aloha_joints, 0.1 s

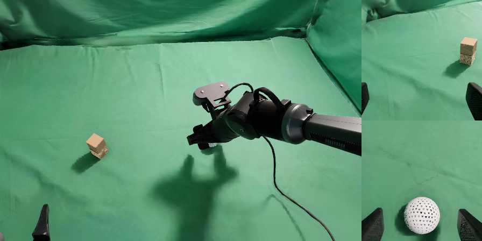R joints 36 108 -67 -14 29 26, 361 -69 51, 39 13 -91, 31 -95 -1, 71. L joints -2 0 0 19 22 -4, 170 321 131, 96 8 -28, 2 -98 -20, 100. Camera 25 33 594, 58 -4 -82, -7 -100 0
[-0.043, 0.005, 0.002, 0.335, 0.376, -0.072, 1.00, 0.624, 1.889, -1.165, -0.239, 0.510, 0.456, 0.71]

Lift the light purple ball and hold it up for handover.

[-0.043, 0.005, 0.002, 0.335, 0.376, -0.072, 1.00, 0.618, 1.923, -1.154, -0.256, 0.465, 0.471, 0.65]
